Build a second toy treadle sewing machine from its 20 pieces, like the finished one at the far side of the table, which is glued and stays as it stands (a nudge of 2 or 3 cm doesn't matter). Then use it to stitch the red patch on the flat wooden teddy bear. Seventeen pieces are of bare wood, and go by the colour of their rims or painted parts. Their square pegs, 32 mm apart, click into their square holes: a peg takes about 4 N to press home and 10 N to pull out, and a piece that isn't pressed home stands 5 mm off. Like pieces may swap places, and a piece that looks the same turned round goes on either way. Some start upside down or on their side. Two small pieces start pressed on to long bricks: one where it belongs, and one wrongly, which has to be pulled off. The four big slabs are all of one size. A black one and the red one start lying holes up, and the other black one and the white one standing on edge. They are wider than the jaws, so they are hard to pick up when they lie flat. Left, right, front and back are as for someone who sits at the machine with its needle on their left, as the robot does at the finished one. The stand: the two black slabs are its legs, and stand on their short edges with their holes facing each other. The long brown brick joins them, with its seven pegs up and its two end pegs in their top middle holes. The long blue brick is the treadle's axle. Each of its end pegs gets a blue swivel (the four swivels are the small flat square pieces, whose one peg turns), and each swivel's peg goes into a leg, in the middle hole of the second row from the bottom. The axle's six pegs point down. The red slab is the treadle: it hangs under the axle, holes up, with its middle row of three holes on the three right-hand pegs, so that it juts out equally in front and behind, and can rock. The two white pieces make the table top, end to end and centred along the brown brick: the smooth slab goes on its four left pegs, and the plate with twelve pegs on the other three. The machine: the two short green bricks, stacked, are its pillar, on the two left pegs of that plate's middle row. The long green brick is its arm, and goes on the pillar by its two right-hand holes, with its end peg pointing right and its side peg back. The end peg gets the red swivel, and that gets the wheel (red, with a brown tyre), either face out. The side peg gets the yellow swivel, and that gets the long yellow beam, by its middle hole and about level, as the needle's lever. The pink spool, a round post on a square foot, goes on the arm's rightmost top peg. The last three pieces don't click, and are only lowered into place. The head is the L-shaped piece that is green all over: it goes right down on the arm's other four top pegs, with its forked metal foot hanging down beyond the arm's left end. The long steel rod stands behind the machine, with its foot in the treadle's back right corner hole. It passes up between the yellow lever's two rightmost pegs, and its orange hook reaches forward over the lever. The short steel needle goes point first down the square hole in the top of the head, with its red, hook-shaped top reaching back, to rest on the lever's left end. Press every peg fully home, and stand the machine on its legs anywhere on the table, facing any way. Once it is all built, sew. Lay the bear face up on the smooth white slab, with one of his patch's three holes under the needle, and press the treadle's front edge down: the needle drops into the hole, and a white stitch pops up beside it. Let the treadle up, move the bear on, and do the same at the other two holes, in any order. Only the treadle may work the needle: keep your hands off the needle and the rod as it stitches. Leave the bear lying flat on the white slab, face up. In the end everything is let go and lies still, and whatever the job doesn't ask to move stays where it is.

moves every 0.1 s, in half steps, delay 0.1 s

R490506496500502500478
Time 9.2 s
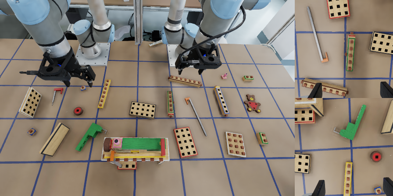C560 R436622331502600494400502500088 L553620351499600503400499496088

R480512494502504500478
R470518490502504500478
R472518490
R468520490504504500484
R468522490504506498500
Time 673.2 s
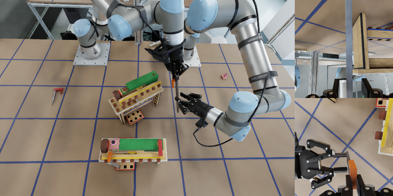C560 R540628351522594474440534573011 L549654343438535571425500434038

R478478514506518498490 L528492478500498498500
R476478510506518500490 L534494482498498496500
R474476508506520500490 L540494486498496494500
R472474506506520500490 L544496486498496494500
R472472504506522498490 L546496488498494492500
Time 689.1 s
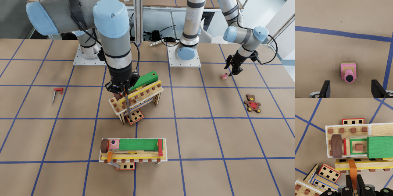C560 R483623324501600498585500552011 L654685412501600500515500401066

R500506500
R500506498
R500506498
R500506498
R500506500
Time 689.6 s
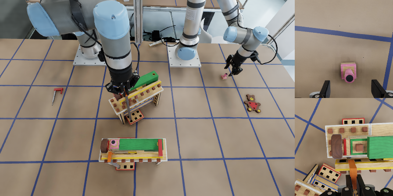C560 R483623324501600497585500552011 L654685412501600500515500401066

R500506500
R500508500
R500508500
R500508500
R500510500
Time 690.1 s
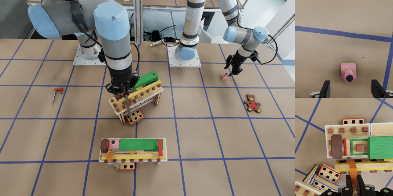C560 R483624324501600497585500552011 L654685412501600500515500401066

R500510500
R500510500
R500508498
R500508498
R500508498
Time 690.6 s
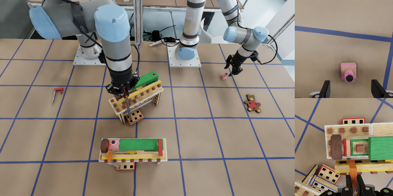C560 R483625324501600497585500552011 L654685412501600500515500401066

R500510500
R500510500
R500512500
R500510500
R500510498
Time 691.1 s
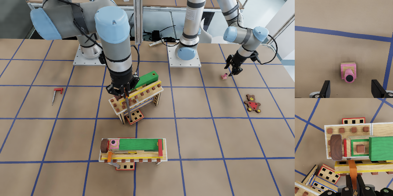C560 R483626324501600497585500552011 L654685412501600500515500401066

R500510498
R500510498
R500510500
R500512500
R500512500
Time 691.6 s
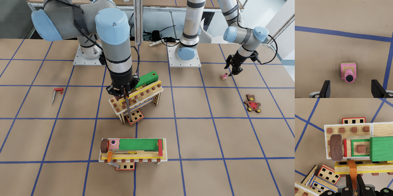C560 R483627324501600497585500552011 L654685412501600500515500401066

R500512500
R500510498
R502510498
R502510498
R500512498
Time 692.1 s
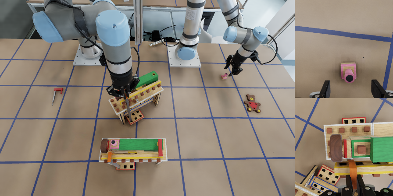C560 R483628324501600497585500552011 L654685412500600500515500401066

R500512500
R500512500
R500512500
R500510500
R500510500
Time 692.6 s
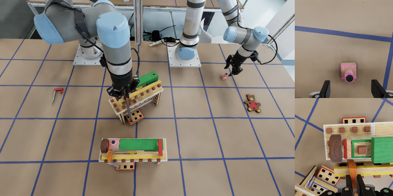C560 R483630324501600497585500552011 L654685412500600500515500401066

R500510500
R500510498
R500512498
R500512498
R500512498
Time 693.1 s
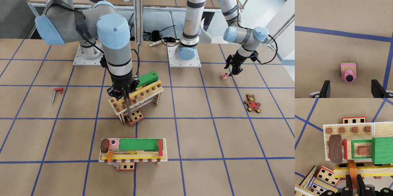C560 R483631324501600497585500552011 L654685412500600500515500401066

R500510500
R500510500
R500510500
R500512500
R502512500
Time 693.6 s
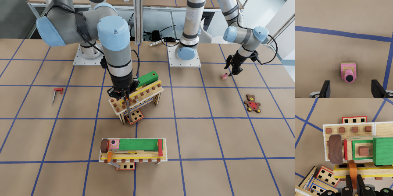C560 R483632324501600497585500552011 L654685412500600500515500401066

R502512498
R502512498
R500512498
R500510500
R500508500
